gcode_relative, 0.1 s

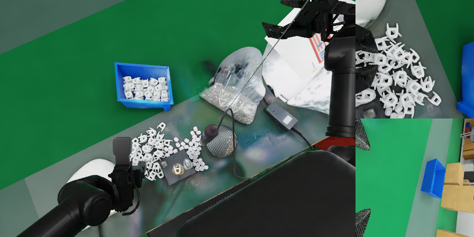R 496 -432 237, 76 32 -56, 39 -92 -1, 95. L 285 145 37, 30 -14 -94, -42 -91 0, 22. Camera 171 38 981, 20 -10 -98, -45 -89 0

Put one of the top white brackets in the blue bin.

T2 G91 G1 X1.3 Y-0.1 Z2.1 A-0.1 B-0.1 C0.0 S15.5
